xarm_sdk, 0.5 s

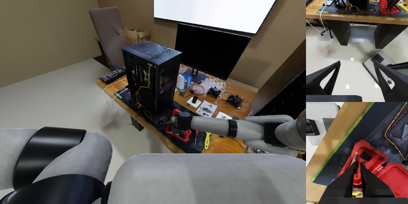R 400 -79 27, 8 -5 -100, 100 1 8, 15. L 200 397 87, 63 -48 -61, -61 -80 0, 89. Base. Camera 62 61 634, 70 0 -72, 0 -100 0
right.set_servo_cartesian([399.6, -79.3, 27.4, 175.3, 2.8, 90.1])
right.set_gripper_position(143)
left.set_servo_cartesian([200.3, 396.7, 87.4, -179.9, -52.4, -37.4])
left.set_gripper_position(842)
base.move(0.0, 0.0, 0.0)

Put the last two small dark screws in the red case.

right.set_servo_cartesian([398.4, -98.9, 72.7, 174.3, 1.2, 85.2])
right.set_gripper_position(199)
left.set_servo_cartesian([200.3, 396.8, 87.5, -179.9, -52.3, -37.4])
left.set_gripper_position(850)
